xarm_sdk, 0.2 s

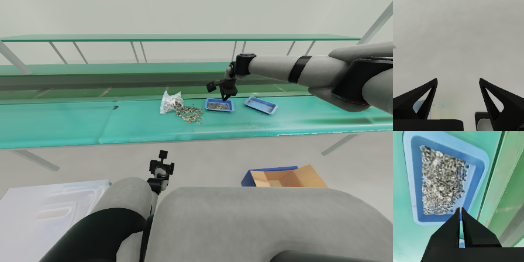R 627 -93 36, 23 1 -97, 96 14 23, 4. L 402 268 -289, 76 10 -64, -4 -98 -21, 89. Base. Camera 65 61 358, 69 0 -72, 1 -100 0
right.set_servo_cartesian([626.7, -92.9, 36.0, 166.7, 1.4, 98.1])
right.set_gripper_position(38)
left.set_servo_cartesian([402.3, 268.5, -289.3, -162.1, -48.0, -15.7])
left.set_gripper_position(843)
base.move(0.0, 0.0, 0.0)

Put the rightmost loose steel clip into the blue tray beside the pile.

right.set_servo_cartesian([629.6, -92.4, 31.8, 165.7, 1.2, 98.0])
right.set_gripper_position(0)
left.set_servo_cartesian([402.3, 268.4, -289.4, -162.0, -48.0, -15.8])
base.move(-0.3, 0.0, 0.0)
